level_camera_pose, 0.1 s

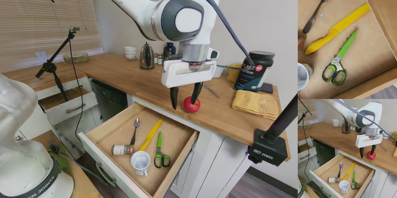R 132 261 385, -3 100 -5, 91 4 42, 79. Camera 376, -1 53 85, 100 1 0
R533565346497600495591504542079

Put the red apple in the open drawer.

R549560358499600499588502548080
